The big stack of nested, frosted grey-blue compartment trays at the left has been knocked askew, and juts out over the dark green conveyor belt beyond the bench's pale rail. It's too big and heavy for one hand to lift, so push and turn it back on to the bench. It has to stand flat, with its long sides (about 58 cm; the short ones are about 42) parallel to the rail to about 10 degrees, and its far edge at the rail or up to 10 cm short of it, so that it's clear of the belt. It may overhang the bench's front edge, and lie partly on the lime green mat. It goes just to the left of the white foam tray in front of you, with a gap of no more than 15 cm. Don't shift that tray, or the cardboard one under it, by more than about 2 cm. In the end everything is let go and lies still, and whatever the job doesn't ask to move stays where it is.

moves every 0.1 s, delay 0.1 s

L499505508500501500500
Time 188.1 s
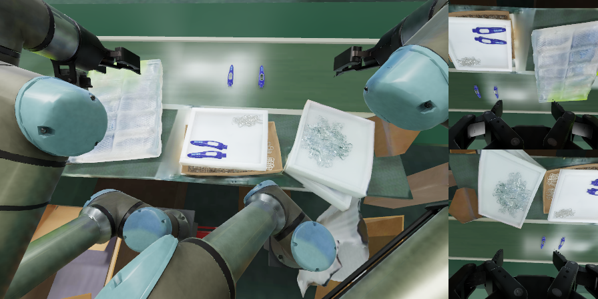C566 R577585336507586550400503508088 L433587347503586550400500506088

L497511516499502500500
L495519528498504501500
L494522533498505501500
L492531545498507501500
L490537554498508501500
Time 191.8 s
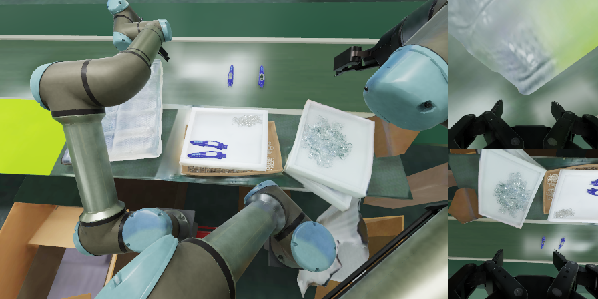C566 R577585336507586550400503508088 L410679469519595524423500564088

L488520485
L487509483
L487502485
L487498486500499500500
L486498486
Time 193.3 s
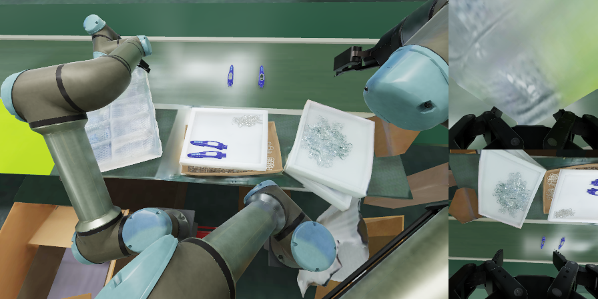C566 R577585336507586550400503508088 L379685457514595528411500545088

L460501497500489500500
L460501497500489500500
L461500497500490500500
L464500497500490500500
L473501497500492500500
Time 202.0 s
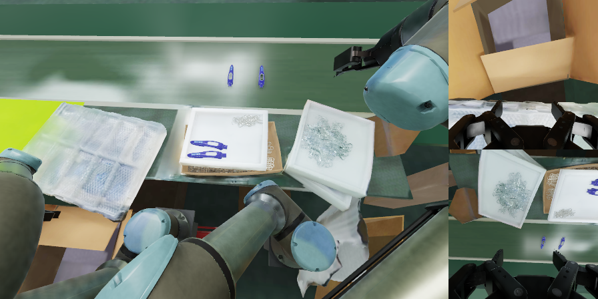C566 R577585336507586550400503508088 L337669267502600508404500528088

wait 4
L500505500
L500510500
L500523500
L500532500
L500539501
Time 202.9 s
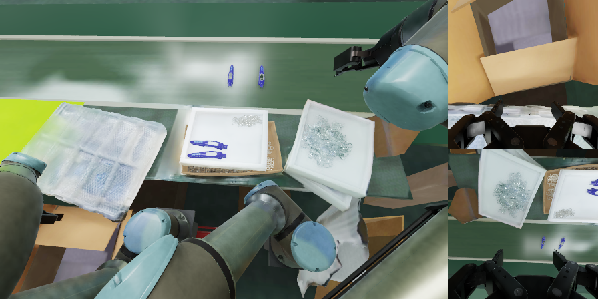C566 R577585336507586550400503508088 L338674266502600508404500528088

L500538503
L502532508
L503525514
L504515518
L504510519
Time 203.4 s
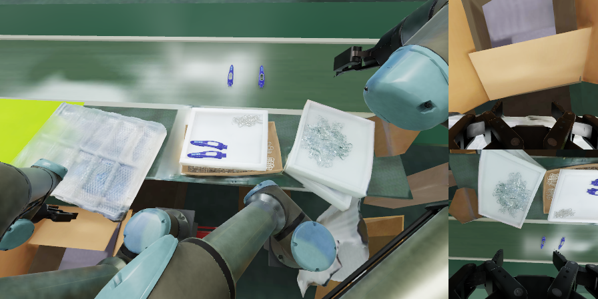C566 R577585336507586550400503508088 L338688269502600508404500528088

L507504516
L510503514500498500500
L515501511500497500500
L517500510501495500500
L521499509501495500500
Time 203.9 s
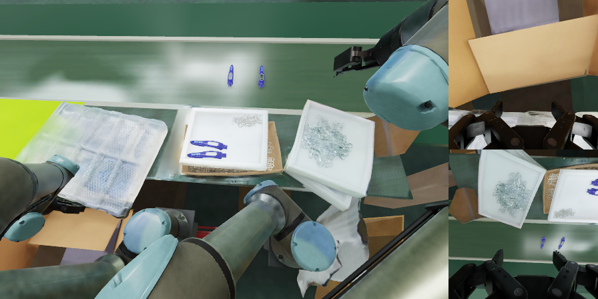C566 R577585336507586550400503508088 L343690275502600508403500526088

L522499510501494500500
L524499512500493500500
L523500512500493500500
L524500513500493500500
L523500513500493500500
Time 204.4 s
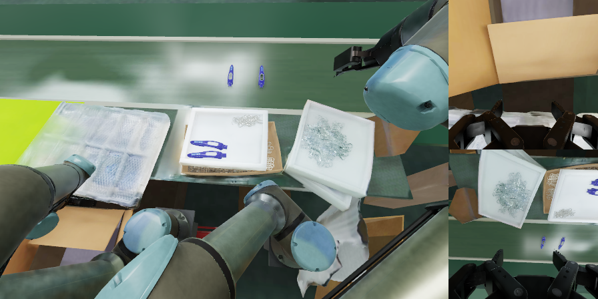C566 R577585336507586550400503508088 L353690280501600508401500516088

L519499512500494500500
L514499509500496500500
L507499505
L503500503
hold
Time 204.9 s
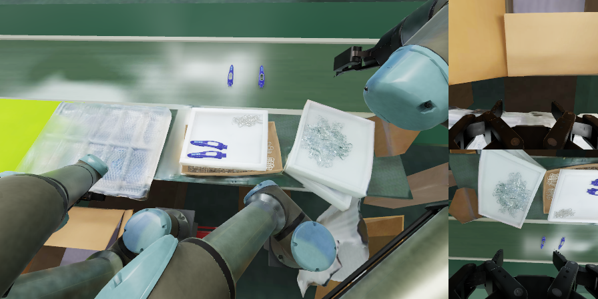C566 R577585336507586550400503508088 L360690283501600508400500509088

hold
L498497496
L496493492
L488480486
L481468485
L471454488
L467448494
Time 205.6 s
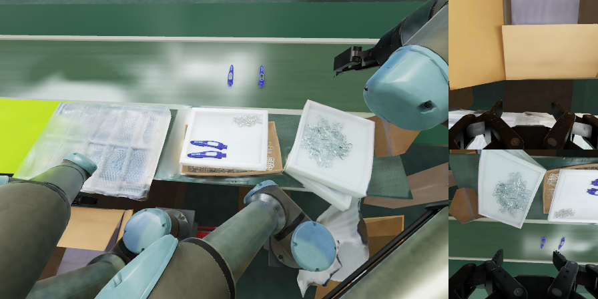C566 R577585336507586550400503508088 L355682279501600508400500509088

L463443498
L464443498
L467448498
L470453498
L479468499
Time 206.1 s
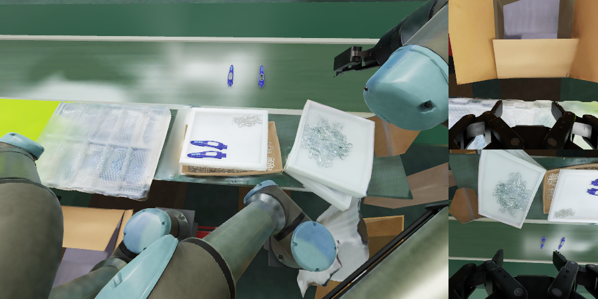C566 R577585336507586550400503508088 L340658277501600508400500509088

L486478499
L495492500
L497496500
hold
hold
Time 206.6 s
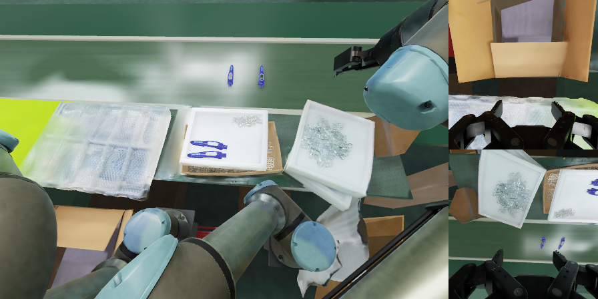C566 R577585336507586550400503508088 L335650277501600508400500509088

hold
hold
hold
hold
hold
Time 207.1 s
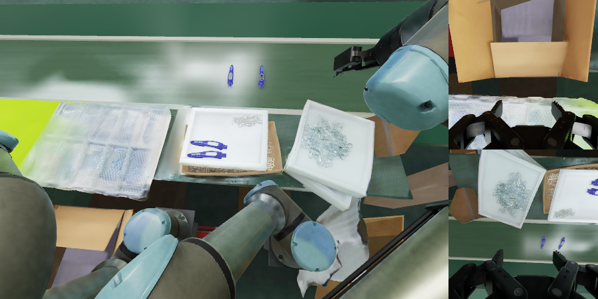C566 R577585336507586550400503508088 L335650277501600508400500509088

hold
hold
hold
hold
hold
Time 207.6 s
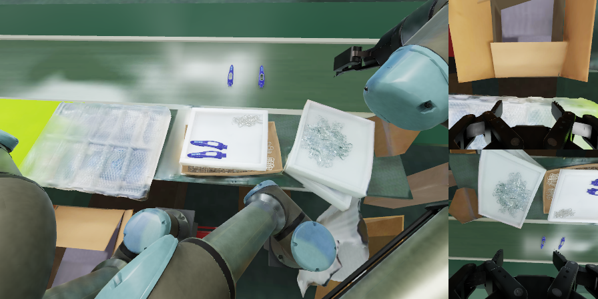C566 R577585336507586550400503508088 L335650277501600508400500509088

done
